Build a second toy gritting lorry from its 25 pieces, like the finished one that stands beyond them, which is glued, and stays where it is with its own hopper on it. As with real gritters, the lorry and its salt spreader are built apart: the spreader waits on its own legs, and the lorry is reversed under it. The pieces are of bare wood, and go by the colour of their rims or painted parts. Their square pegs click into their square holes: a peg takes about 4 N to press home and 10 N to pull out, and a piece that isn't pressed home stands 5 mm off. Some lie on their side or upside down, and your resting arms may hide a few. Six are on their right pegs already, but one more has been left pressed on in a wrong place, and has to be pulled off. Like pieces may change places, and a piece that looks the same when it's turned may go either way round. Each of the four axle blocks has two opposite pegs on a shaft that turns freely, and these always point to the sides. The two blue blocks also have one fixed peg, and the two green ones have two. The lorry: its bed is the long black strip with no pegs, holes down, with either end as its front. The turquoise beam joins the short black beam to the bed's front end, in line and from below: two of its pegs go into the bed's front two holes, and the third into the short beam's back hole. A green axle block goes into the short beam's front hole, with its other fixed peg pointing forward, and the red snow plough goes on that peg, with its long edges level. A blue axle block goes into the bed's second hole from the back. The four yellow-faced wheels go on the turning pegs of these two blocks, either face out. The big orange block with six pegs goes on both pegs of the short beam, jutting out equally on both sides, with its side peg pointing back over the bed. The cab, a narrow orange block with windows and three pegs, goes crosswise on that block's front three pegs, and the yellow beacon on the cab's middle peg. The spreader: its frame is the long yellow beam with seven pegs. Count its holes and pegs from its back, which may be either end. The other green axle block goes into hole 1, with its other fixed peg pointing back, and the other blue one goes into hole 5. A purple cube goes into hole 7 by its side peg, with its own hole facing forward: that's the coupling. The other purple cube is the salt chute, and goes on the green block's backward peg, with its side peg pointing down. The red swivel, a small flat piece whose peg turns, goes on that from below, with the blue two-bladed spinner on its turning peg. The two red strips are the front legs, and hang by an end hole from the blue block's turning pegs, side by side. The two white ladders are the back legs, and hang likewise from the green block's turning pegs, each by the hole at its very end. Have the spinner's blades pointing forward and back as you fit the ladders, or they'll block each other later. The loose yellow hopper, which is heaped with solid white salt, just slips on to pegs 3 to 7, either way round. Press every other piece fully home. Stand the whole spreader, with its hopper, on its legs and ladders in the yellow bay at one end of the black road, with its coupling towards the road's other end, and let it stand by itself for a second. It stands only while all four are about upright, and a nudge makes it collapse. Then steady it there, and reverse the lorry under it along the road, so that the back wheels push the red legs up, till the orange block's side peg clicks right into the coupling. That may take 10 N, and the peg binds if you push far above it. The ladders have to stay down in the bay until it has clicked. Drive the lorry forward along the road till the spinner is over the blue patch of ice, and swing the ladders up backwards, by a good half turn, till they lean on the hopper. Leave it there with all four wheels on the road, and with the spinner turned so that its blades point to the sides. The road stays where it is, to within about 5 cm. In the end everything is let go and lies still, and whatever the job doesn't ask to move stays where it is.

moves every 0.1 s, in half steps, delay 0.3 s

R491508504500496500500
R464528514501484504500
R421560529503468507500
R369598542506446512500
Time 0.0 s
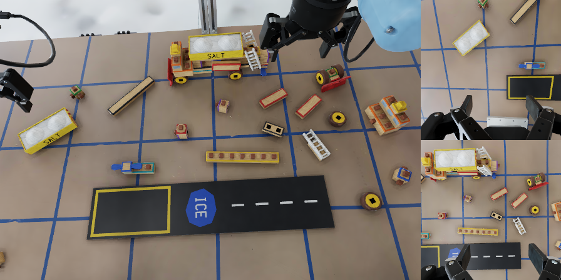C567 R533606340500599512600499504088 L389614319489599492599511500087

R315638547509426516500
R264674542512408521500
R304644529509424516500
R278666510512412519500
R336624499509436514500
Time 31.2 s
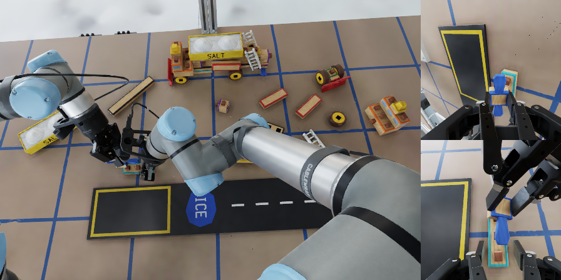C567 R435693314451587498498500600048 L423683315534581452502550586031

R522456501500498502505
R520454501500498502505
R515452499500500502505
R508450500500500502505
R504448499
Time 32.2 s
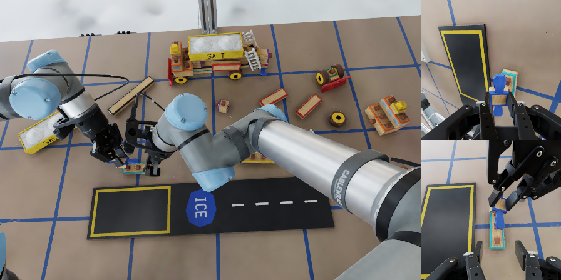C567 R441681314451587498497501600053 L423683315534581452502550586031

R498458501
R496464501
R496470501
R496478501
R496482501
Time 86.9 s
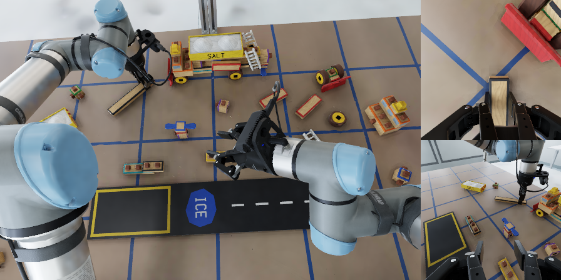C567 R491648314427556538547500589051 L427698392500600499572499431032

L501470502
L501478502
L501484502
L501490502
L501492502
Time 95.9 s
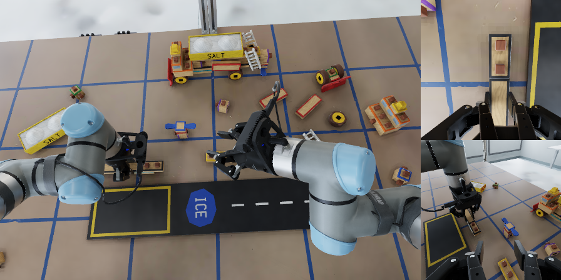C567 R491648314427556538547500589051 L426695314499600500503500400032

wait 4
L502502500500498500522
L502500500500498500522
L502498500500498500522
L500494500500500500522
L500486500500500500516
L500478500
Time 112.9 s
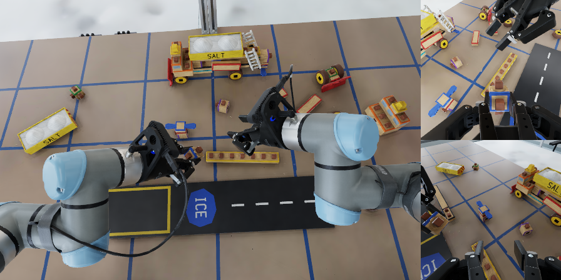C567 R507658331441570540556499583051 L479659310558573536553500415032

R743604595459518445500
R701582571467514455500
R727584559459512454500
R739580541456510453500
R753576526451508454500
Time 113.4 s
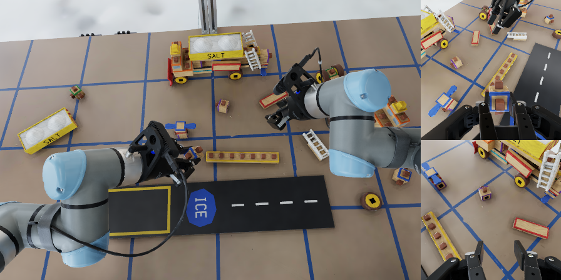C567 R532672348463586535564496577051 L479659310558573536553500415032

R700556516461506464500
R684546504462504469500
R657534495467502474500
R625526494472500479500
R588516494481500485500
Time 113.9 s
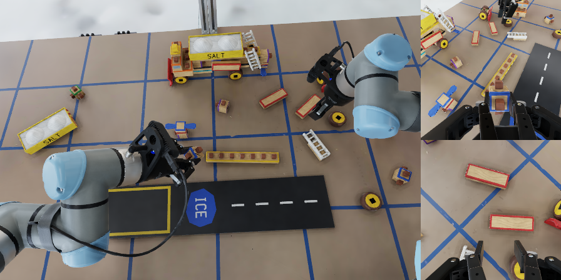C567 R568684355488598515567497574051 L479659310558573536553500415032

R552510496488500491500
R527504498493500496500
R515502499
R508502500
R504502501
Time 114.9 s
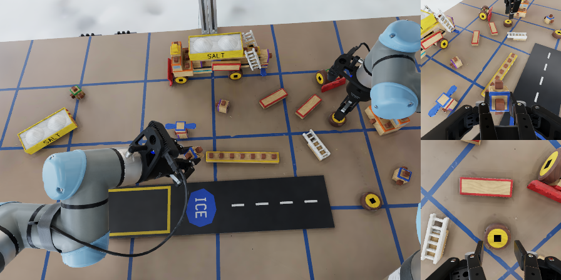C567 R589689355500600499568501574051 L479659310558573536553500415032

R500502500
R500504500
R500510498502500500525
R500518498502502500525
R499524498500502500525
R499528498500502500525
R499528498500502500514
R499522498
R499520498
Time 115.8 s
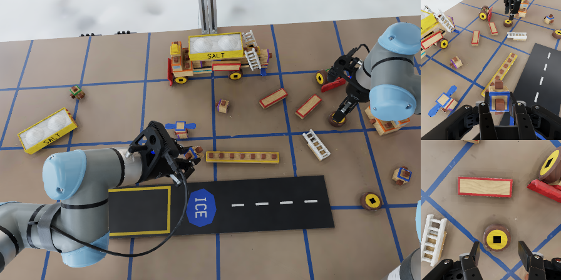C567 R589690355500600500568500573069 L479659310558573536553500415032

R499520498
R499520498
R499520498
R499518498
R499516498
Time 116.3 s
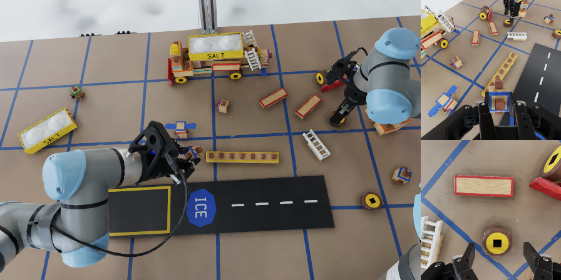C567 R589694355500600500568500573076 L479659310558573536553500415032

R499514498
R499514498
R499514498
R499512498
R499512498
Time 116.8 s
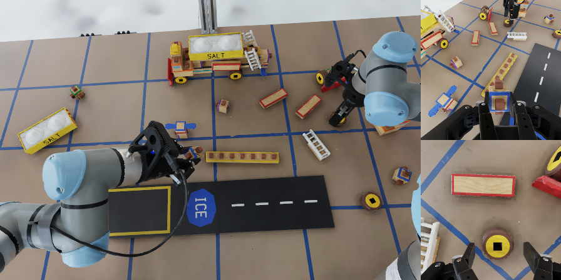C567 R589696355500600500568500573076 L479659310558573536553500415032

R499510498
R499510498
R499510498
R499510498
R499510498
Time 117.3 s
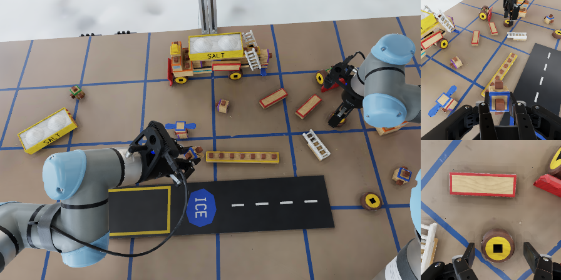C567 R589698355500600500568500573076 L479659310558573536553500415032

R499510498
R499510498
R499510498
R499510498
R499508498500500500460
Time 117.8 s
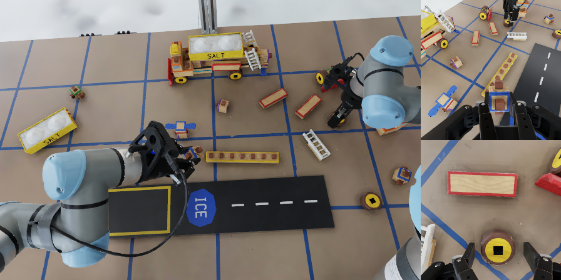C567 R589699355500600500568500573076 L479659310558573536553500415032

R499506498500500500460
R499504498500500500460
hold
R499502498500500500460
R499502498500500500460
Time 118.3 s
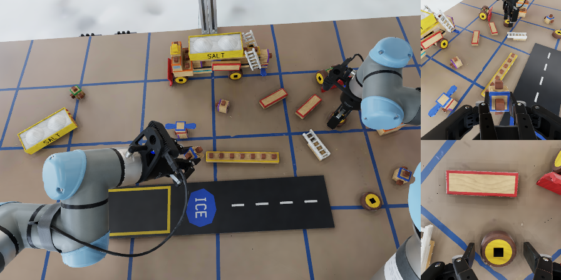C567 R589700355500600500568500573070 L479659310558573536553500415032

R499500498500500500460
R499500498500500500460
R499500498
R499500498
R499500498
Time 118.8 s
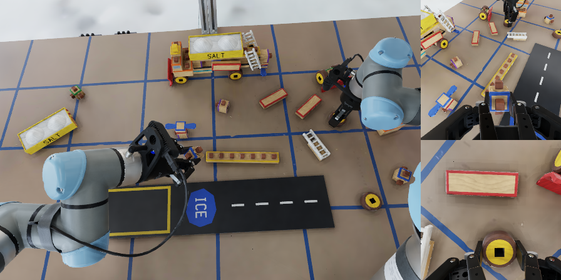C567 R589700355500600500568500573052 L479659310558573536553500415032

R499500498
R499500498
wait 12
R499498498
R499496498
R499490498
R499484498
R500476498
R500468500
R500462500
R500458502
R500460502
R500464502
R501470502
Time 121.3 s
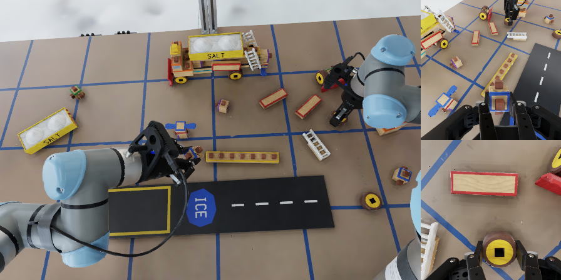C567 R589698354500600500568500573052 L479659310558573536553500415032

R500476502
R500484500
R500488500
R500492500
R501494502
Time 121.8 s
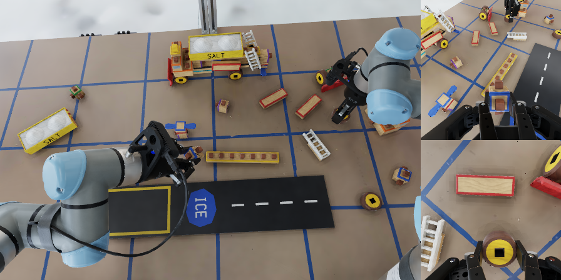C567 R589693354500600500568500573052 L479659310558573536553500415032

R501494502
R501494502
R500496502
hold
hold
hold
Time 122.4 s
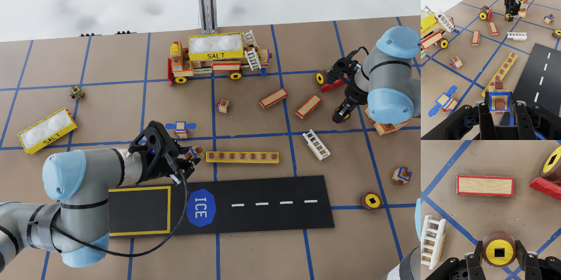C567 R589692354500600500568500573052 L479659310558573536553500415032

hold
R490500498500496502490
R460494495498486508490
R414486490496468518490
R359474482493450529490
R304460469493430539490
R257444452492416552490
R301452456494430542490
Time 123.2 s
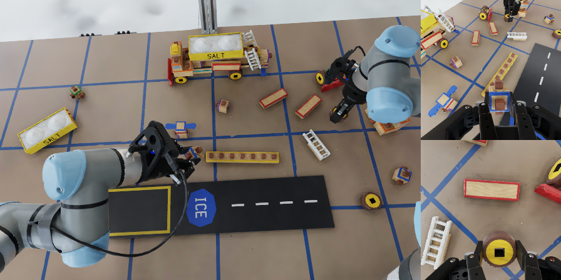C567 R586691354498600500566501575052 L479659310558573536553500415032

R278438440497424549490
R257422423499416557490
R304434434499434547490
R279416416502426554490
R269400399502422560490
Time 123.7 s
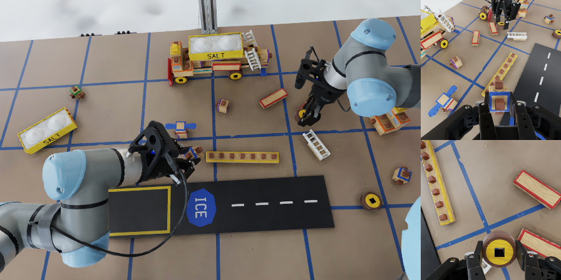C567 R553684348476597491529516594052 L479659310558573536553500415032

R316418416503438548490
R303402401504434554490
R305394393505436557490
R303384385506436561490
R315384385507442559490
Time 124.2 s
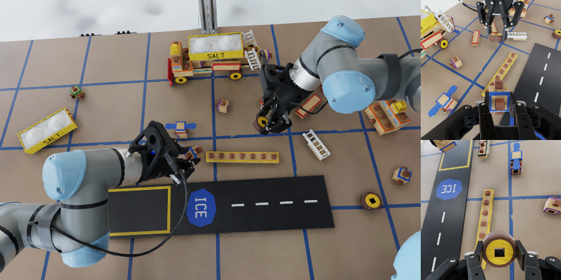C567 R523673337457588479490518598052 L479659310558573536553500415032

R343396398506452553490
R385420420505464540490
R426448448504478528490
R458470470503486515490
R477484484502494509490
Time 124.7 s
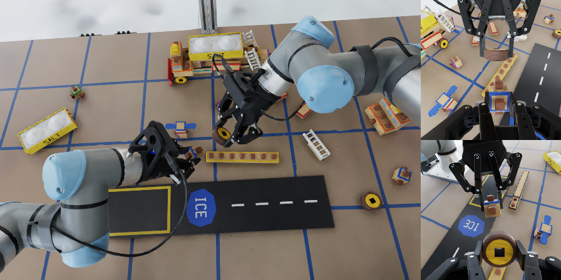C567 R495657321442574465456507589052 L479659310558573536553500415032

R490492491
R495496497
R497500497
hold
hold
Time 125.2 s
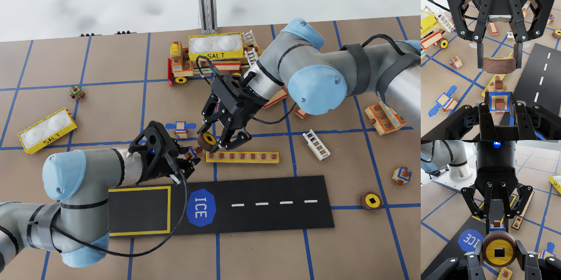C567 R486650315437567461447500585052 L479659310558573536553500415032

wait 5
R498502500
R499504498
R497506497
R495506497498500500490
R495506497
R495506497
R495508497
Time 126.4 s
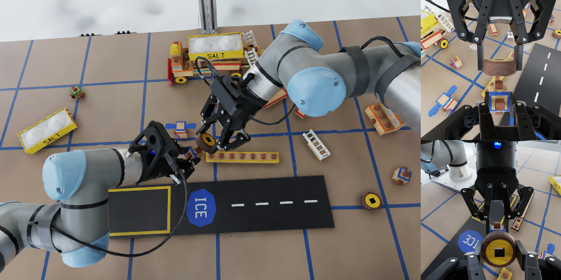C567 R485650314437567461447499585052 L479659310558573536553500415032

R495508497
R495508497
R495508497
R496506499
R496506499
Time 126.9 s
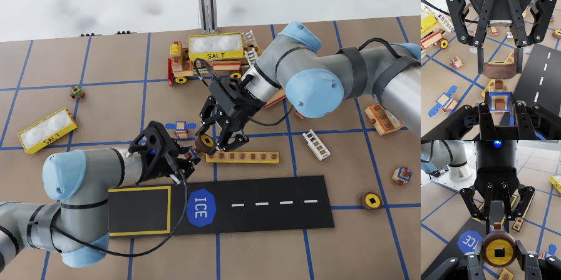C567 R485651314437567461447500585052 L479659310558573536553500415032

R496506499
R497506497
R497504497
hold
hold
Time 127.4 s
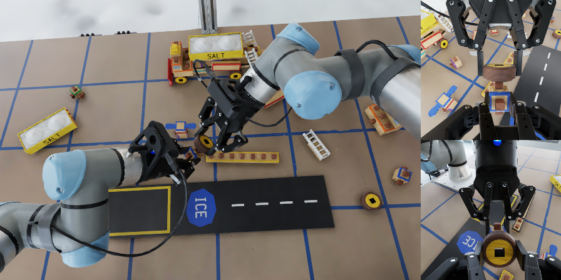C567 R484652313437567461447500585052 L479659310558573536553500415032

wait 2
R500502500498500501490
hold
R498502500
R498502500497500503490
R498502500
R496502499
R496504499
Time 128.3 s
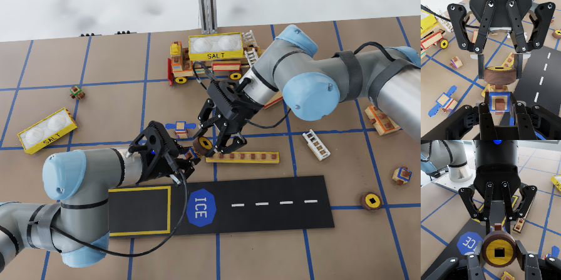C567 R484653313437566460447501585052 L479659310558573536553500415032

R496504499
R495506497
R495506497
R495504497
R497502497
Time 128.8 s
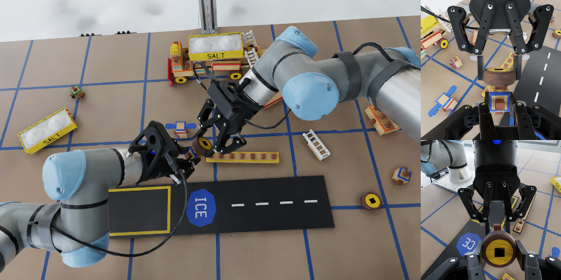C567 R483653313436565459447501585052 L479659310558573536553500415032

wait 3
R499502498
R499502498
hold
R499502498
R497504497
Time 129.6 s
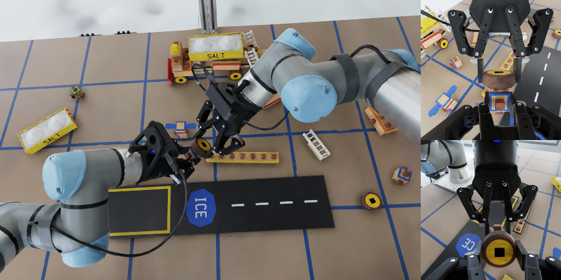C567 R482654312436565459447501585052 L479659310558573536553500415032

R497504497
R497504497
R495504497
R495506497500498502490
R495504497
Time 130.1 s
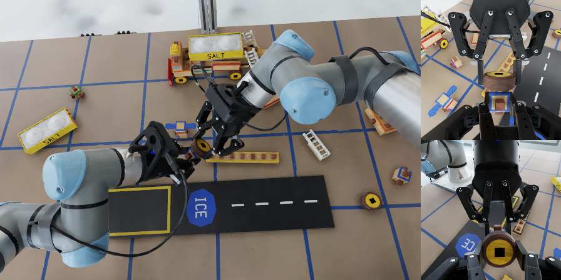C567 R482654312436565460447500585052 L479659310558573536553500415032

R496504499
R497504497
R497502497
R499502498
hold
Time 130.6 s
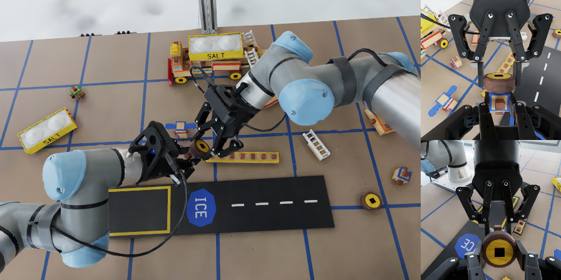C567 R481655312436565459446500584052 L479659310557573536553500415032

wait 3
R498502500498500500524
R498500500498500500524
R500498500498500500524
R503496503498500500524
R509492506498500500522
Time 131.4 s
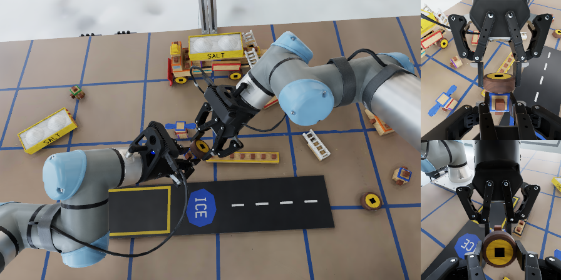C567 R481655312436565459446500584052 L479659310557573536553500415032

R514486511500500500507
R521480517
R526474520
R528470521
R528470521
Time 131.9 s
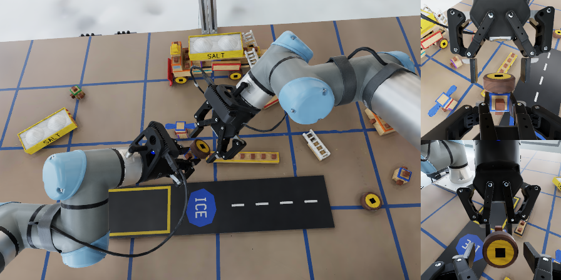C567 R482654312436565458446501584076 L479659310558573536553500415032

R526472520
R523474518
R517480514
R514484511
R510488509
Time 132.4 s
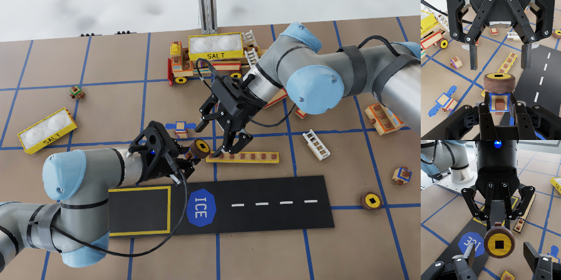C567 R485651314436565458446501584076 L479659310558573536553500415032

R506490508
R504492507
R503494505
R503496505
R503496505
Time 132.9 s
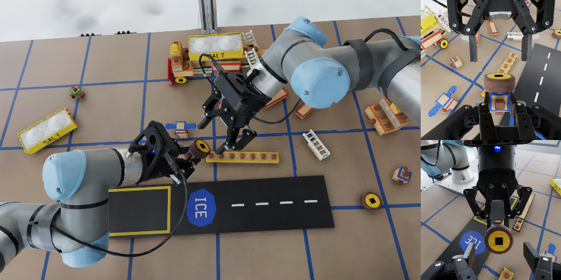C567 R487649315436565458446501584076 L479659310558573536553500415032

R503496505
R501496502
hold
hold
hold
hold
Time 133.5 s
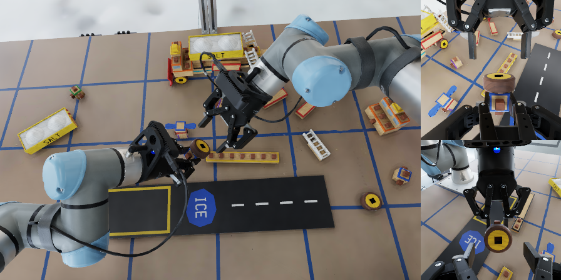C567 R487649316436565459446501584076 L479659310558573536553500415032

hold
R516508504502502499500
R563528511508506492500
R635558519519510482500
R719590522528516469500
R693580516525514473500
R751600507529520462500
R691576499521516470500
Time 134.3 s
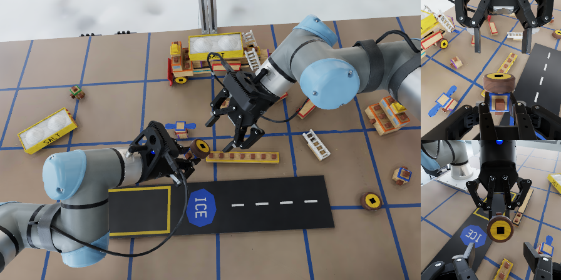C567 R495651317437568462448499585076 L479659310558573536553500415032

R751596482526522457500
R695574482520518466500
R754592458523524452500
R695572463517518463500
R746586432518526451500
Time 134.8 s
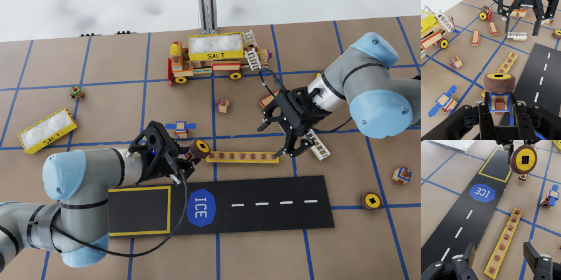C567 R524663319447581477455496589076 L479659310558573536553500415032

R688566443513520462500
R726576411514526450500
R741578383511532443500
R694562399509526453500
R690560382505528452500
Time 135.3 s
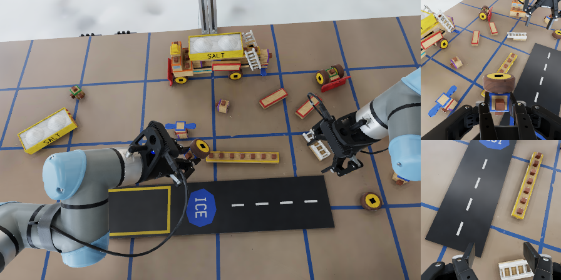C567 R559675313464593491464495593076 L479659310558573536553500415032

R662550384502526455500
R630540399500522463500
R589528426500516473500
R552516453500510484500
R526510475500506492500
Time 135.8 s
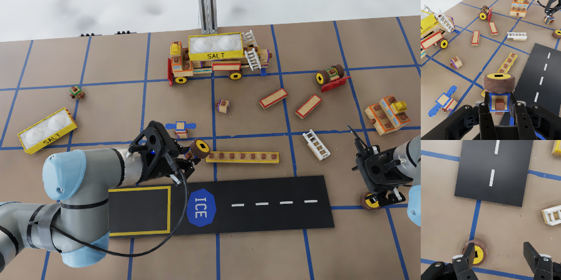C567 R592686296491600500478498597076 L479659310558573536553500415032

R511506486
R504504493
R501502496
hold
hold
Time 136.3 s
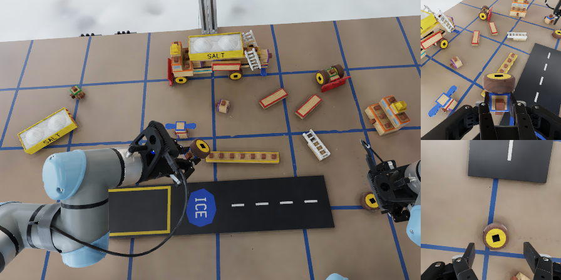C567 R600688289500600500483500599076 L479659310558573536553500415032

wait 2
R500502500500496500500
R500504500500492500500
R500512500500482500500
R500520500500472502500
R500524500500468502500
R500528498500466502500
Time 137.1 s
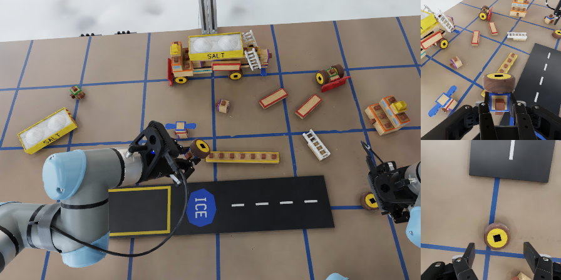C567 R601689289500600500482500598076 L479659310558573536553500415032

R500528498500468500500
R500526498500474500500
R500524500500480500500
R500522500498484500500
R500520500498488500500
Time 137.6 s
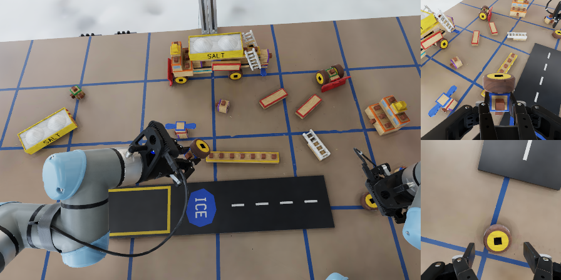C567 R601692288500600500467500594076 L479659310558573536553500415032

R500516500498490500500
R500514500500494500500
R500514500
R500512498
R500512500
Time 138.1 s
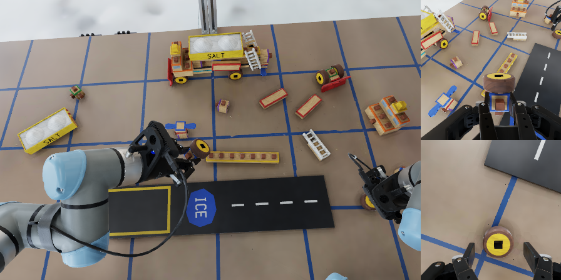C567 R601695289500600500459500591076 L479659310558573536553500415032

R500512500
R498510500
R498510500
R498510500
R500510500
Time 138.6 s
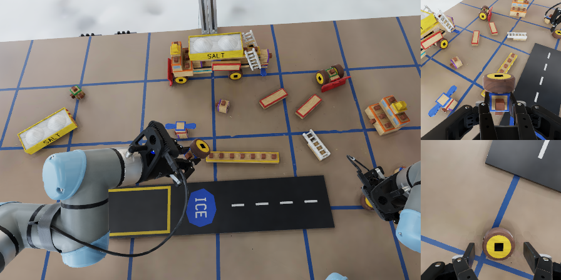C567 R601697288500600500458500591076 L479659310558573536553500415032

R500510500
R500508500
R500508500
R500508500
R500508500
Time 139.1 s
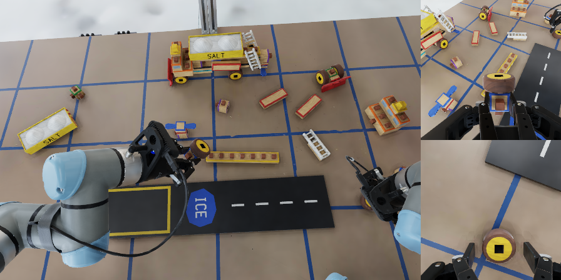C567 R601698288500600500458500591076 L479659310558573536553500415032

R498508500
R498508500
R498506500500500500460
R500504500500500500460
R500504500500500500460
